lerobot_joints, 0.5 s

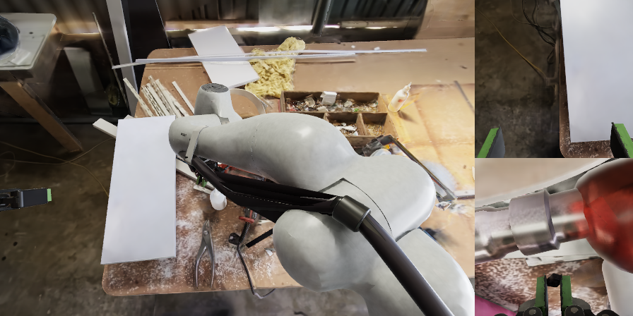R joints 25 38 6 -97 18 123 51, 513 65 51, -30 19 -94, -53 -85 0, 13. L joints 6 -62 7 -160 1 125 9, 348 367 381, 46 0 -89, 2 -100 1, 87. Camera 132 -32 886, 48 -2 -88, -5 -100 0
{"right_j1.pos": 24.8, "right_j2.pos": 38.1, "right_j3.pos": 5.5, "right_j4.pos": -96.7, "right_j5.pos": 18.2, "right_j6.pos": 122.9, "right_j7.pos": 50.5, "right_grip.pos": 15, "left_j1.pos": 5.8, "left_j2.pos": -61.9, "left_j3.pos": 6.7, "left_j4.pos": -160.3, "left_j5.pos": 1.4, "left_j6.pos": 125.1, "left_j7.pos": 9.1, "left_grip.pos": 100}

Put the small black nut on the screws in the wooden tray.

{"right_j1.pos": 17.5, "right_j2.pos": 30.2, "right_j3.pos": 1.6, "right_j4.pos": -97.6, "right_j5.pos": 12.0, "right_j6.pos": 115.2, "right_j7.pos": 36.5, "right_grip.pos": 0, "left_j1.pos": 5.8, "left_j2.pos": -61.9, "left_j3.pos": 6.7, "left_j4.pos": -160.3, "left_j5.pos": 1.4, "left_j6.pos": 125.1, "left_j7.pos": 9.1, "left_grip.pos": 100}
